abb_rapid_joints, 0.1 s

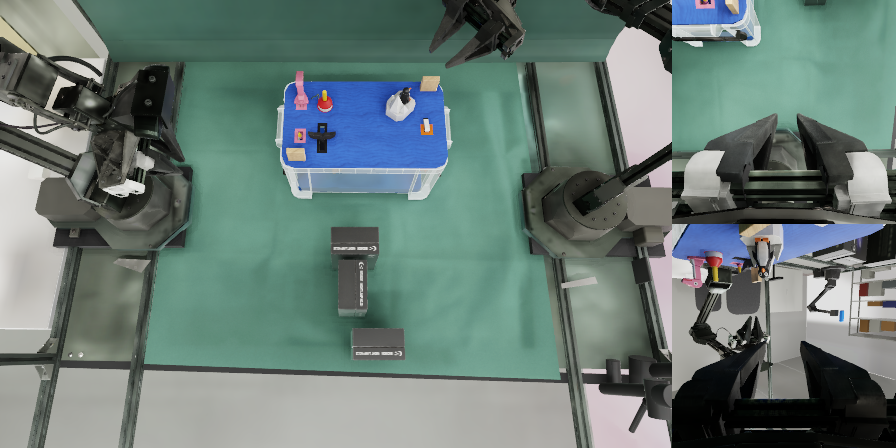R joints -59 1 13 67 93 74, 175 -135 297, -60 71 -37, -77 -64 1, 34. L joints -15 -45 27 6 84 -14, -34 275 313, 0 -42 -91, -100 -1 0, 17. Camera -302 24 873, 30 2 -95, 2 -100 -1
T_ROB_R: MoveAbsJ [-58.5,0.6,13.3,67.3,93.2,74.1], vmax, fine, tool0;
T_ROB_R: g_MoveTo 34.0;
T_ROB_L: MoveAbsJ [-14.9,-45.4,27.5,5.8,83.7,-14.2], vmax, fine, tool0;
T_ROB_L: g_MoveTo 17.3;

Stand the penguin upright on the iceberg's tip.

T_ROB_R: MoveAbsJ [-58.6,-0.4,12.4,67.5,93.3,74.4], vmax, fine, tool0;
T_ROB_R: g_MoveTo 33.8;
T_ROB_L: g_MoveTo 17.4;
